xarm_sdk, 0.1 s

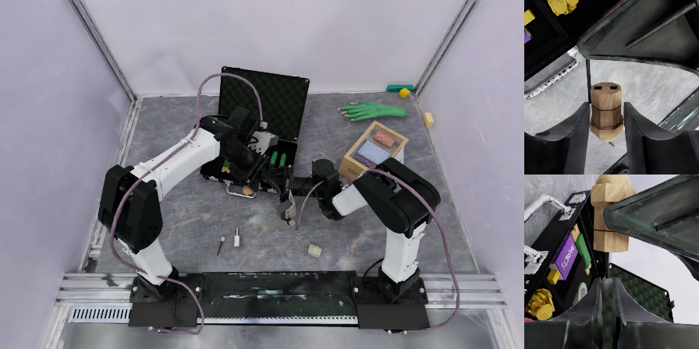R 310 31 105, 11 99 -12, 19 9 98, 10. L 277 67 121, 5 -42 -91, -67 -69 28, 30. Camera -112 15 859, 49 3 -87, 1 -100 -3
right.set_servo_cartesian([310.0, 31.1, 104.9, 96.9, -10.4, 172.4])
right.set_gripper_position(92)
left.set_servo_cartesian([277.0, 67.1, 121.2, 162.6, -18.4, -38.4])
left.set_gripper_position(279)

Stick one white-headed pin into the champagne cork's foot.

right.set_servo_cartesian([292.0, 44.2, 110.8, 95.7, -9.5, 175.1])
right.set_gripper_position(0)
left.set_servo_cartesian([288.3, 61.7, 125.0, 163.3, -21.7, -38.6])
left.set_gripper_position(0)
